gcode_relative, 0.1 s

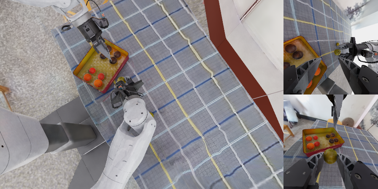R 393 39 129, 8 79 -61, 99 2 16, 32. L 396 149 177, 12 -74 -67, -16 -68 72, 51. Camera 360 -189 878, 10 17 -98, 86 -51 0

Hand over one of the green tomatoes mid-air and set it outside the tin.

T1 G91 G1 X1.5 Y8.3 Z0.1 A2.7 B-0.7 C0.5 S28.6
T2 G91 G1 X0.5 Y-1.3 Z-0.7 A0.0 B0.0 C0.0 S51.8
